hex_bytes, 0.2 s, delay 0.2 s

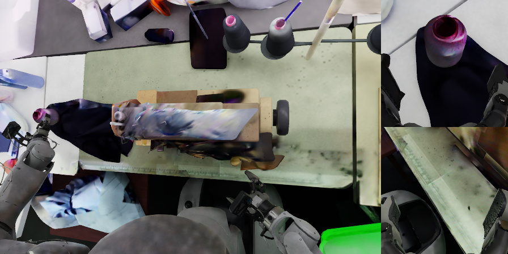R -98 847 -148, -74 41 53, 58 0 81, 109. L -957 822 70, -62 54 57, 67 -3 75, 108. Camera 947, -30 95 6, 95 30 0

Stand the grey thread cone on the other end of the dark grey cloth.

80080080080080080018B8868047258037F07F41A0
